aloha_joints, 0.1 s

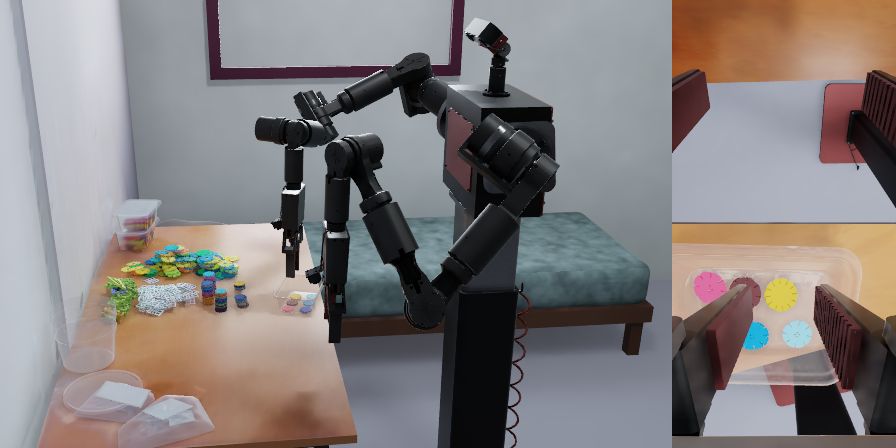R joints -18 87 51 -61 51 104 78, 439 -2 85, 3 0 -100, -27 -96 -1, 38. L joints 50 71 -95 -114 -48 141 -50, 383 458 146, 4 -1 -100, 0 -100 1, 86. Camera 514 1776 855, -10 -93 -34, -99 11 0
[0.868, 1.246, -1.663, -1.985, -0.836, 2.465, -0.867, 1.00, -0.314, 1.511, 0.893, -1.063, 0.894, 1.815, 1.368, 0.44]

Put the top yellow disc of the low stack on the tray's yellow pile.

[0.868, 1.246, -1.663, -1.985, -0.836, 2.465, -0.867, 1.00, -0.296, 1.500, 0.906, -1.060, 0.907, 1.835, 1.357, 0.45]
